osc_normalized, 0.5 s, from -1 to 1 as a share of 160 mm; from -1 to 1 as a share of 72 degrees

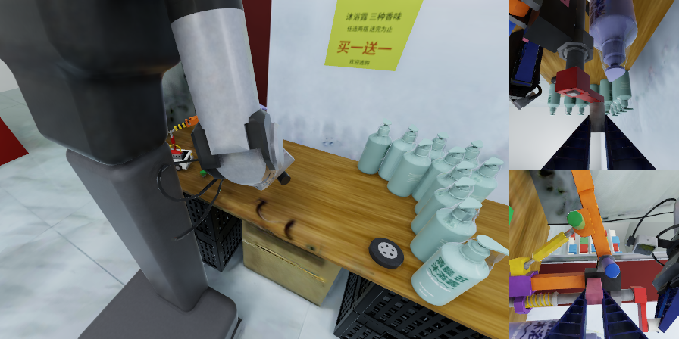R 349 -51 205, 56 83 4, -3 -3 100, 18. L 422 -78 304, 0 -71 -71, 100 0 1, 17. Camera -279 -440 585, 69 33 -64, 44 -90 1

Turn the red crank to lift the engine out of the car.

[0.006, 0.001, 0.001, -0.001, -0.001, 0.000, 0.78, -0.286, 0.051, 0.001, 0.000, 0.000, 0.000, 0.82]
